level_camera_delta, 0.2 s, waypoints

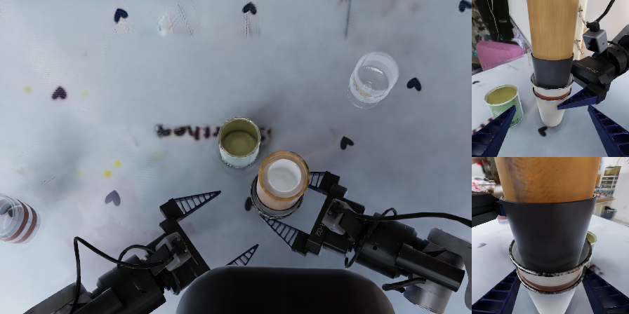R 65 1053 173, -90 12 43, 43 -1 90, 77. L -2 1013 125, 81 11 57, 57 0 -82, 103. Camera 1145, 0 98 22, 100 0 0

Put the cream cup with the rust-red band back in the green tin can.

R498506497500499500485 L510502504500500500501
